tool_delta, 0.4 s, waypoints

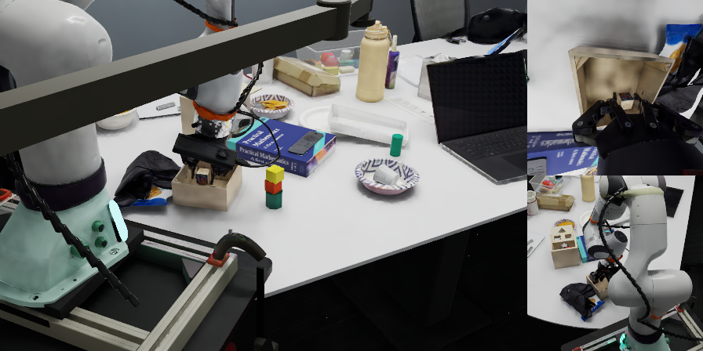R -144 637 1084, -21 94 27, -95 -26 16, 44. Camera 666, 0 50 86, 100 0 0

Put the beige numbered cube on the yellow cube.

R500497503500501499456
